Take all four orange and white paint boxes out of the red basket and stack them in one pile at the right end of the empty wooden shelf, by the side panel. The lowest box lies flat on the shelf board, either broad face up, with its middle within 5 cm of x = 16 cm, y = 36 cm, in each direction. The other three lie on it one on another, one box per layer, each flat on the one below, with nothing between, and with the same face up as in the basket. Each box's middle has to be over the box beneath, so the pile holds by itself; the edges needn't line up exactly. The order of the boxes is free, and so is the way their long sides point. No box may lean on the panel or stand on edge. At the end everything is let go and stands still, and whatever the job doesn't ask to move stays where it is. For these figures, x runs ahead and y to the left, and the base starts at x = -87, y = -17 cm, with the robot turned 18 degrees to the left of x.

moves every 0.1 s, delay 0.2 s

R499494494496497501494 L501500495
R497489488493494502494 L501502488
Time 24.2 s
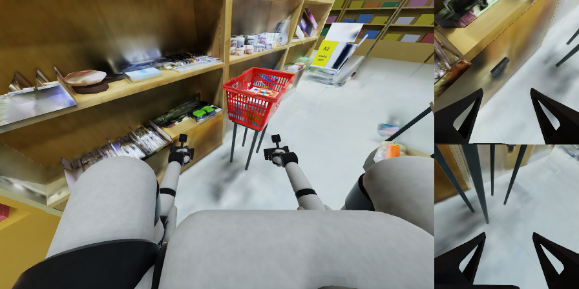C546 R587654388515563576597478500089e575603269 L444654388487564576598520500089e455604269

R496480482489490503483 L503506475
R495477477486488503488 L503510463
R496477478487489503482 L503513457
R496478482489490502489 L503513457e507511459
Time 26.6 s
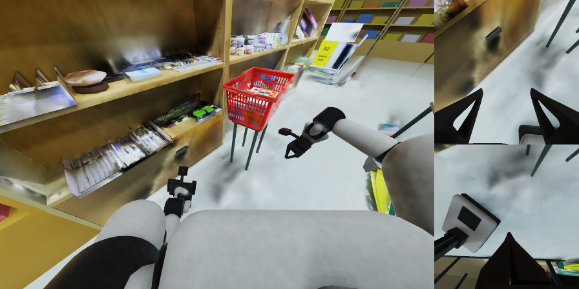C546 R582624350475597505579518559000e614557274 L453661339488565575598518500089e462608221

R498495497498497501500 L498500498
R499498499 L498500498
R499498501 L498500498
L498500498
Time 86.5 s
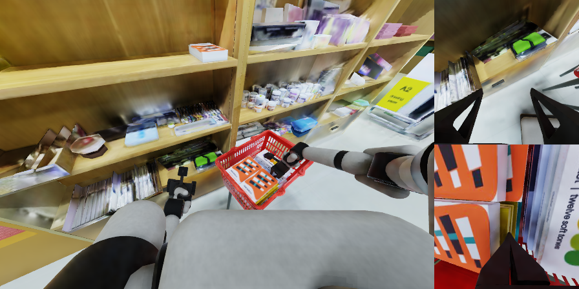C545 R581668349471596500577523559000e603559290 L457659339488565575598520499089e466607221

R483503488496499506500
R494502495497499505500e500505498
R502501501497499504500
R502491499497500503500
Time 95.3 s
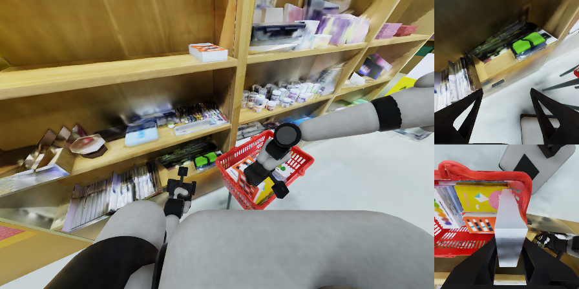C545 R539621318490599508420497440035e598512287 L457659339488565575598520499089e466607221

R499498503501501501494
R499498503501500500494
R498498503501500500494
R499498503501500501504
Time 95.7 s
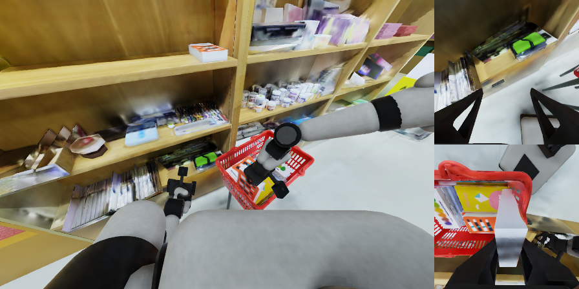C545 R539621318490599508420497440033e598512287 L457659339488565575598520499089e466607221

R499499503
R499498503
R499498503
R499498503
R498498503
R499498503
R499498502
R499498502
R498498502
R498498502
R498499502
R498498502
R499498502
R499498502
R498498502
R498499502
R499498502
R499498502
R498498502
R498499502
R499498502
R499498502
R498498502
R499487503
R500475504
R504456506
R505442510
R511438516502502503500
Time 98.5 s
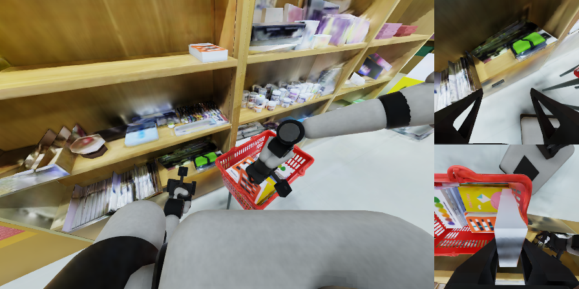C545 R541619318491599508419497441033e599510286 L457659339488565575598520499089e466607221

R517441518502503504500
R518443517502506507500
R516442518502508510500
R510444519503511513500
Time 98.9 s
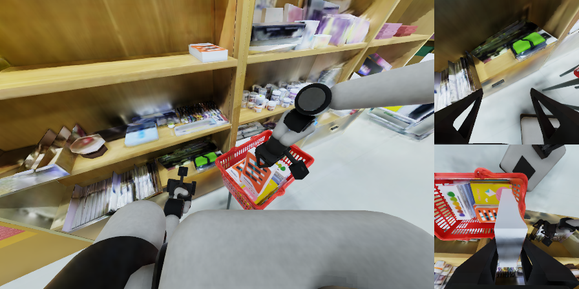C545 R546595322486599508418493443033e602499273 L457659339488565575598520499089e466607221

R506448516502512515500
R502456512502512516500
R501460512502512517500e511501479
R499465512502512517500e511502481
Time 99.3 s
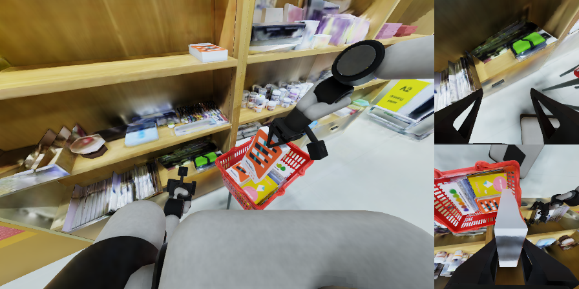C545 R549577327473595512414481453033e605495263 L457659339488565575598520499089e466607221

R498468511502512517500
R497471509501513517500
R497469511502513517500
R497468512503513517500
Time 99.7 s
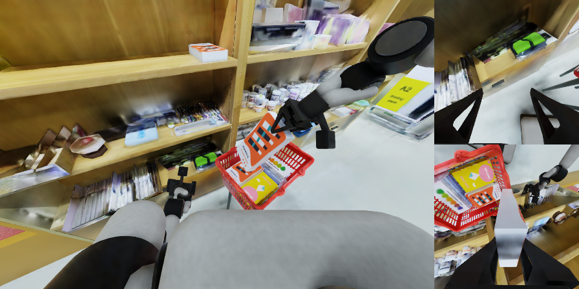C545 R550564330453586519414460469033e609496255 L457659339488565575598520499089e466607221

R496468511503512517500
R495468510503512518500
R494467509503512518500
R493465508502512517500
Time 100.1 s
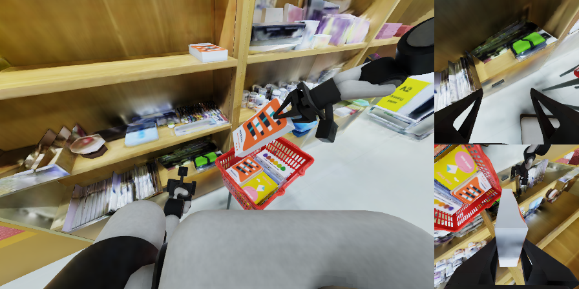C545 R549555334440574530420442483033e610497248 L457659339488565575598520499089e466607221

R492462508503512517500
R492461510503512517500
R492462510503512517500
R489461511503512516500
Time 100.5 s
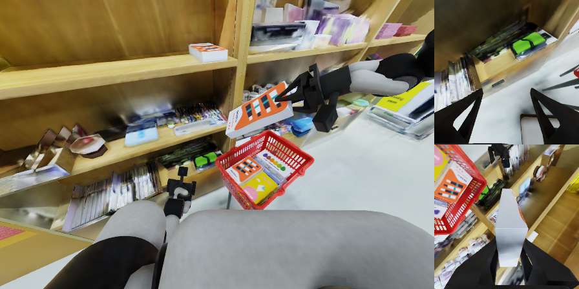C545 R547544338431558543434425495033e611497243 L457659339488565575598520499089e466607221

R488459511503511516500
R486457512503511517500
R485456514503512517500
R483454514503511517500
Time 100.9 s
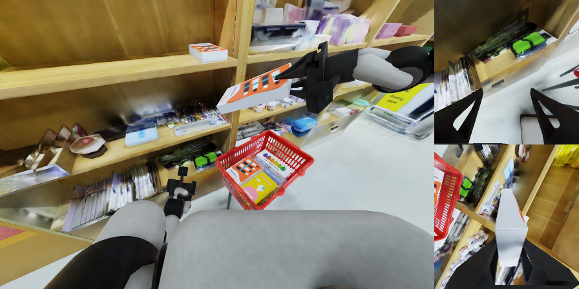C545 R543532342428542556452412504033e611497239 L457659339488565575598520499089e466607221

R481453513503511516500
R479454513504511516500
R477453512504510516500
R479459510504508514500
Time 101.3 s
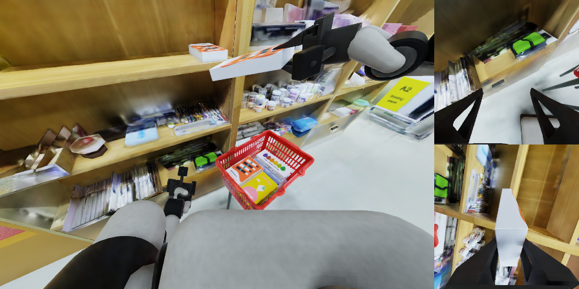C545 R539517349433525569474404510033e610496240 L457659339488565575598520499089e466607221

R483465508504507511500e499496513
R489479502503503506500e501499508
R495489499502500503500
R499495500
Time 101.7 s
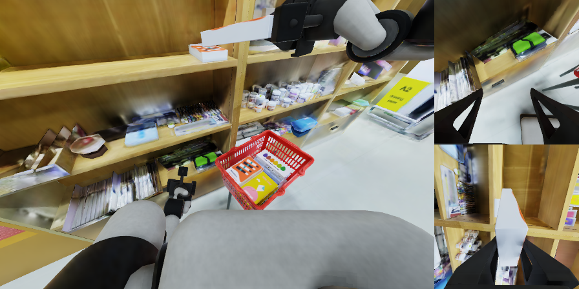C545 R532505354438512578491401509033e609494244 L457659339488565575598520499089e466607221

R500493500
R499491498
R498491498
R499491499
